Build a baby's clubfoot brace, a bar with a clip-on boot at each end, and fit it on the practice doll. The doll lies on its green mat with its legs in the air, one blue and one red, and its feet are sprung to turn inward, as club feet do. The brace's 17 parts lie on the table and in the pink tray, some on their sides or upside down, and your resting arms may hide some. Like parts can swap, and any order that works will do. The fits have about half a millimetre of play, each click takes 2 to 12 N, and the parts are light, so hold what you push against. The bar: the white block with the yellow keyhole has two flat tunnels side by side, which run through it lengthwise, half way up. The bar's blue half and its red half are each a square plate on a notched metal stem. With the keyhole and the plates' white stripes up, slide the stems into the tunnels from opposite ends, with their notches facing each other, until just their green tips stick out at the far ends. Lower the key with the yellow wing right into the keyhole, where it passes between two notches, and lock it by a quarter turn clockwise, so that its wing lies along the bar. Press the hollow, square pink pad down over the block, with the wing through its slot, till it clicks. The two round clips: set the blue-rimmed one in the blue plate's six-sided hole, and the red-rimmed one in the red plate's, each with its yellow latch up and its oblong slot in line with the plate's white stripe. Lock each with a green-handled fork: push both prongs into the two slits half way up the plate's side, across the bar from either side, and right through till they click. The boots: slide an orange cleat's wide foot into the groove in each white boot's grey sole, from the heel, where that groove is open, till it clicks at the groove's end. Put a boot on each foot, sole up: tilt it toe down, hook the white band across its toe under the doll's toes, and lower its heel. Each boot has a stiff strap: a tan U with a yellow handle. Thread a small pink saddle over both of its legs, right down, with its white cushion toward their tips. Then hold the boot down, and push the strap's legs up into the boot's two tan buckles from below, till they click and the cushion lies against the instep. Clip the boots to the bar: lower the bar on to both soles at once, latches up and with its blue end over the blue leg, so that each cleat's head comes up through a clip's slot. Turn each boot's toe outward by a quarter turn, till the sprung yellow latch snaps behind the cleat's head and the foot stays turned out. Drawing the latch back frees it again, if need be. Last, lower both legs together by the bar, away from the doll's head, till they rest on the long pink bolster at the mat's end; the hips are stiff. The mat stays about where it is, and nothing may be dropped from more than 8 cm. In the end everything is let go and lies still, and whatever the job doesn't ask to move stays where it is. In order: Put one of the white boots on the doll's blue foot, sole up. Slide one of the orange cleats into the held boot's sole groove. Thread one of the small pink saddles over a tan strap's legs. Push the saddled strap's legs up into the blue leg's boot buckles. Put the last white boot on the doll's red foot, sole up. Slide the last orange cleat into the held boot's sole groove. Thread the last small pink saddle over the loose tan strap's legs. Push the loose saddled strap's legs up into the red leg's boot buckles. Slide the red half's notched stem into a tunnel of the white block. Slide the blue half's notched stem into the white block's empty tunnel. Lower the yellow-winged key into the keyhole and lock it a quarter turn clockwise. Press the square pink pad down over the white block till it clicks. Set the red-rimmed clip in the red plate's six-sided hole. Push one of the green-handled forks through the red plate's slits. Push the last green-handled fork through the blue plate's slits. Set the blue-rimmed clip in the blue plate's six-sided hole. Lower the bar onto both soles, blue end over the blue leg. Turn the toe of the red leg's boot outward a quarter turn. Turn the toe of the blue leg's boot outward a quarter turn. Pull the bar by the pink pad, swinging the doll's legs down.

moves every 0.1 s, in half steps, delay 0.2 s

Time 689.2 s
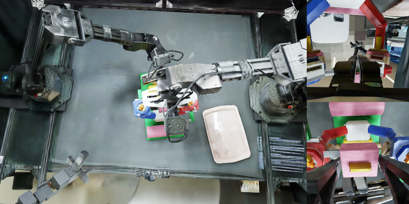C574 R513676297499600496401498489053 L518687301529509405596500529000

L527486541
L530486538
L534488533
L536488529
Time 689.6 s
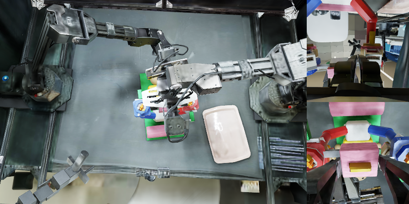C574 R513676297499600496401498489053 L522685306529508405596500529000

L538488523
L541488522
L542486514
L543484510501500496500
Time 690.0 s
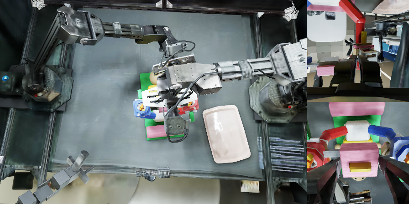C574 R513676297499600496401498489053 L529685309528508404596500528000

L543484504
L543482493
L539482483
L535480471
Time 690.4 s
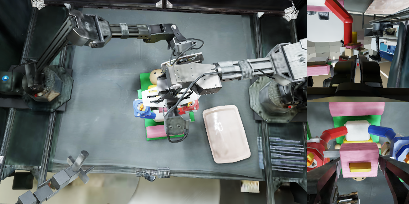C574 R513676297499600496401498489053 L536685311529509405596500529000

L522480472
L511478478500502494500
L503478486
L502478488
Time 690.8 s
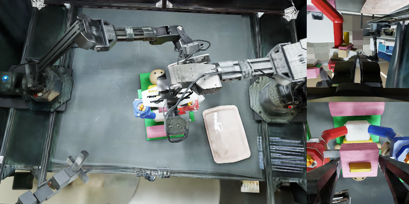C574 R513676297499600496401498489053 L541685310529509405596500530000

L501478487
L501478487
L486478492
L475478497
L469476503
L476466501
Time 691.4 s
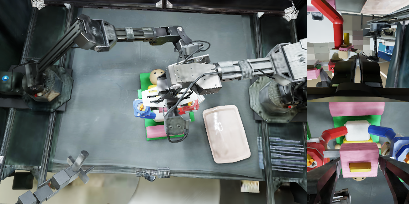C574 R513676297499600496401498489053 L541687309529509405596500529000

L479464505500500494500
L479468505
L480468507500500494500
L480468507500500494500
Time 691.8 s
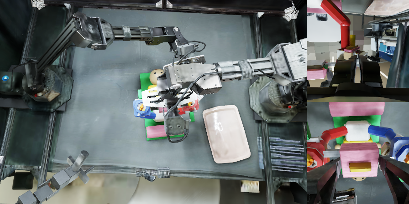C574 R513676297499600496401498489053 L537687310529508405596501529000

L481468510
L482466514502498494500
L485468511502500494500
L490470509502500494500
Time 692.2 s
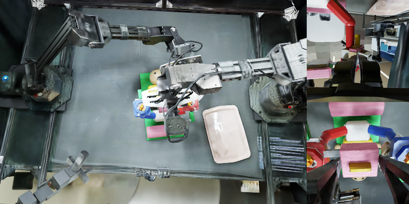C574 R513676297499600496401498489053 L534687310528508404596501529000

L494472504502500494500
L496470505500500494500
L496470505501500492500
L496470505502498494500
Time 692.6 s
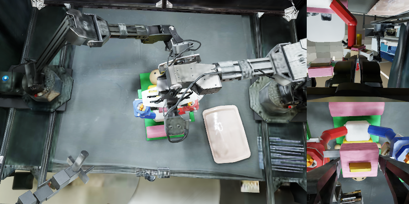C574 R513676297499600496401498489053 L533686311528508404596501528000

L497472503
L499472504
L497472503500500494500
L498472506500500494500
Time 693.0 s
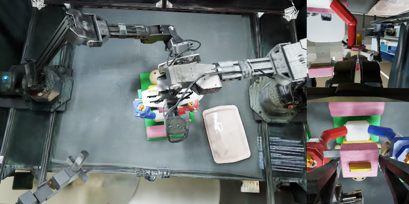C574 R513676297499600496401498489053 L533686311529508405596501529000

L498472506500500494500
L498472506500500494500
L499472504
L500472506502498494500
L499472504502500494500
L499472504502500494500
L499472504500500494500
L498472506500498494500
L499470504500500494500
L471474491502510494500
L442478479502520494500
L449478482502518494500
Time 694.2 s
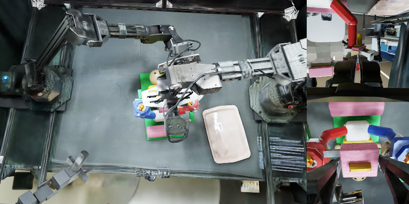C574 R513676297499600496401498489053 L532686310528508404596501528000

L444478478502520494500
L433478469501524496500
L446478474501520496500
L445478470500522496500
